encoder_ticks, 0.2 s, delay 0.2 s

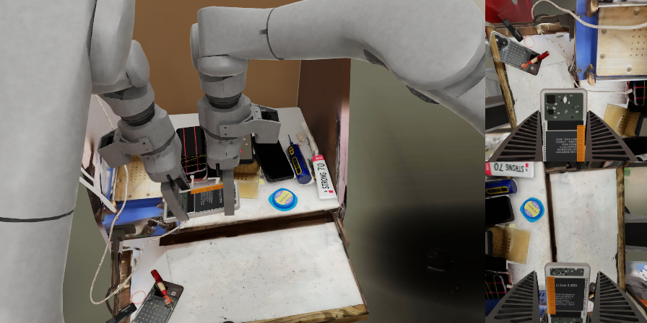R joints 36 5 -125 -72 -104 52 -52, 497 65 229, 0 2 -100, -100 -2 0, 92. L joints -57 -14 -169 -101 70 21 45, 494 158 208, 0 -19 -98, 100 0 0, 69. Camera -64 49 906, 69 -2 -73, -5 -100 -2
2456,2110,623,1230,860,2637,1452,92,1405,1888,129,896,2845,2290,2557,69

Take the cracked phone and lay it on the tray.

2455,2110,623,1227,859,2638,1454,70,1405,1888,129,896,2845,2290,2557,63
